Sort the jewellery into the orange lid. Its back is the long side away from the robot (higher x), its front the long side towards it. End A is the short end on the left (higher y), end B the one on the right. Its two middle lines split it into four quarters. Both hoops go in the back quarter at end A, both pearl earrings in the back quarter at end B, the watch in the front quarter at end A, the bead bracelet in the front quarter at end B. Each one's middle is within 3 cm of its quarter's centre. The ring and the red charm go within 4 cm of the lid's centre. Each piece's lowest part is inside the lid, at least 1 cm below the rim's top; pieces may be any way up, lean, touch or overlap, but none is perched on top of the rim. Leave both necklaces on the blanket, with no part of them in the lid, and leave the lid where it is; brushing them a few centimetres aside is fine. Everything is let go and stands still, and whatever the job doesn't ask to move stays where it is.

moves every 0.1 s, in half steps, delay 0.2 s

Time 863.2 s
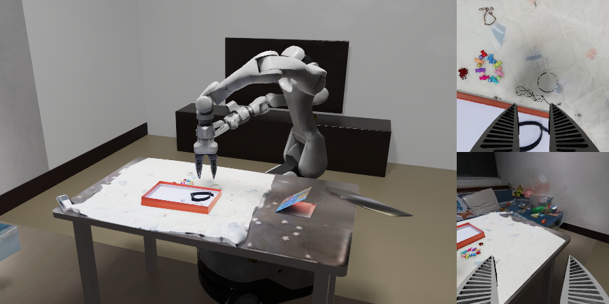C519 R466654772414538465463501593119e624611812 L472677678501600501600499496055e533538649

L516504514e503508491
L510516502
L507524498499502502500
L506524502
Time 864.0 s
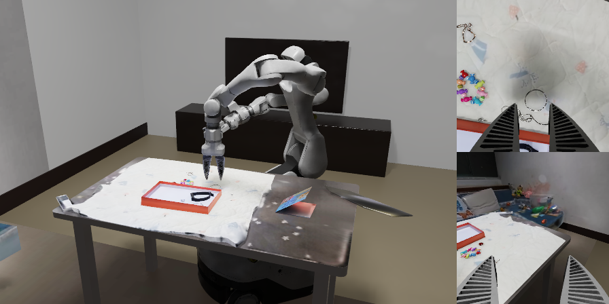C519 R466654772414538465463501593119e624611812 L479682686500600502600500491055e532541648

L503514497
L503514497
L503512497
L502508494
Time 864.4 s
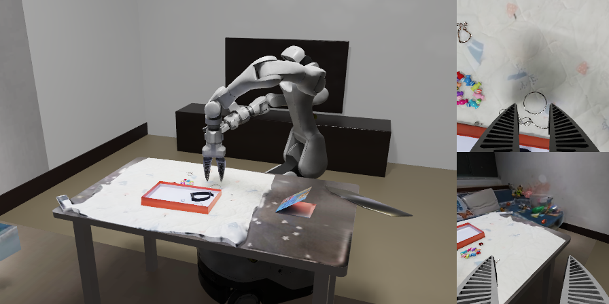C519 R466654772414538465463501593119e624611812 L479684686500600502600500491055e531543648

L500504494
L500502494
L500502494
L500502494
L500502494
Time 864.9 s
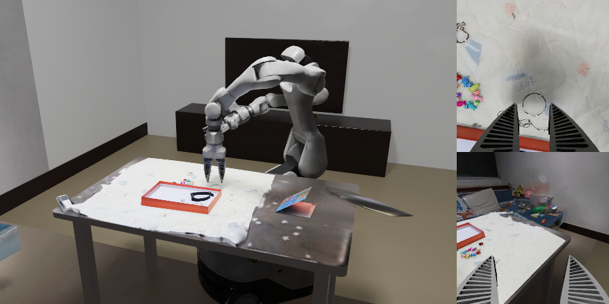C519 R466654772414538465463501593119e624611812 L480685687500600501600500491055e531543648

L499502496
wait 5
L500508500
L501516503
L501512503
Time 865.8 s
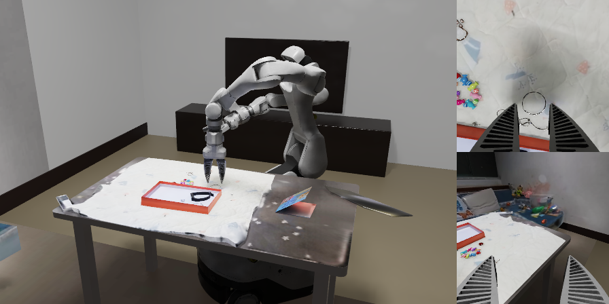C519 R466654772414538465463501593119e624611812 L480686686500600501600500491055e531544648

L500512500
L498512499
L498514499
L498514499
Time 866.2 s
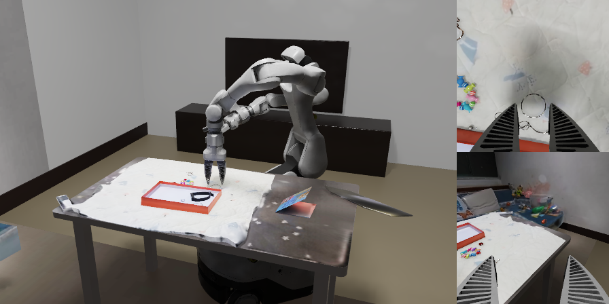C519 R466654772414538465463501593119e624611812 L480688686500600501600500491055e530545648

L498512499
L500510500
L498510499
L498506499
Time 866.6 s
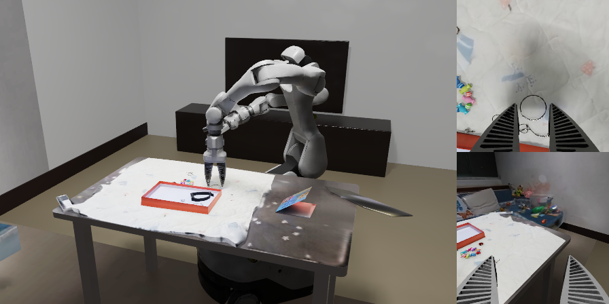C519 R466654772414538465463501593119e624611812 L480691686500600501600500491055e529547648

L497504501
hold
hold
L497500501
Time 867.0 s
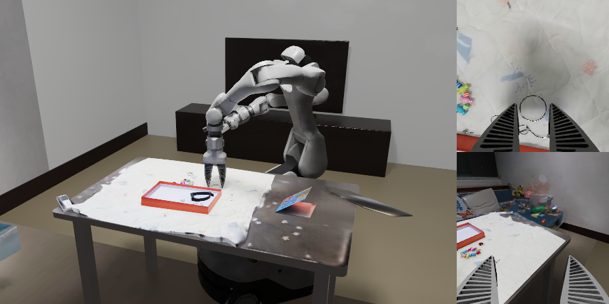C519 R466654772414538465463501593119e624611812 L480692686500600501600500492055e529547648

hold
L497500501500502500484
L497500501500502500484
L497500501500500500489
L497500501500500500494
L497500501500500500494
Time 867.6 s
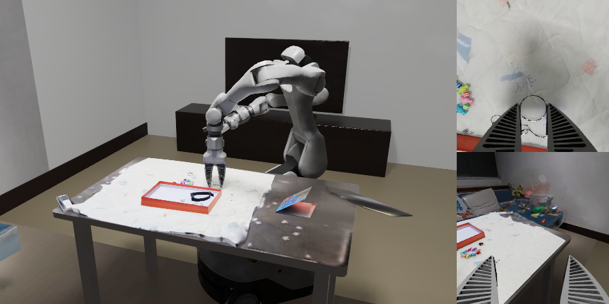C519 R466654772414538465463501593119e624611812 L480692686500600500600500491046e529547649

L497500503500500500494
L497500503500500500504
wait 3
L497496501
L497492501
L499484504
L501476504
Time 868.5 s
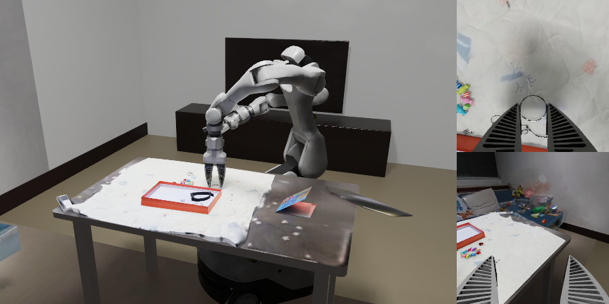C519 R466654772414538465463501593119e624611812 L480691686500600500600500491046e529547649

L501482503
L501490504
L502496505
L502496505
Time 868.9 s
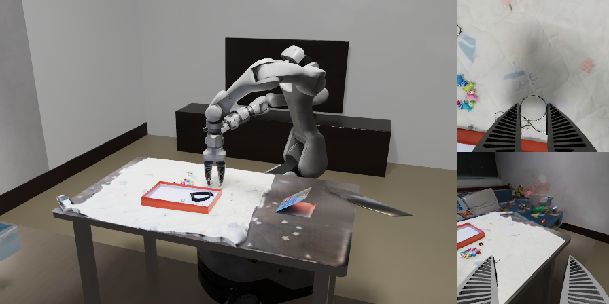C519 R466654772414538465463501593119e624611812 L480689685499600499600501491046e530545649

L502496505
L502496505
L501498504
hold
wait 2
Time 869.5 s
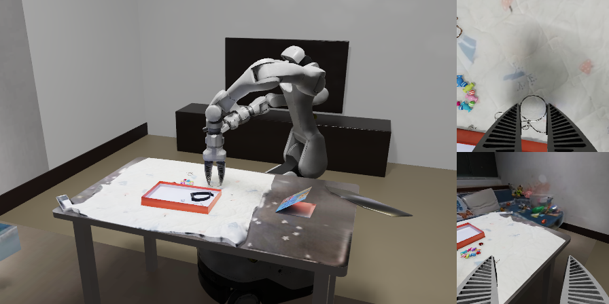C519 R466654772414538465463501593119e624611812 L480688686500600500600500491046e530544649

hold
L499470497
L496440492
L483438470
L475452452
L469464440
L468478435
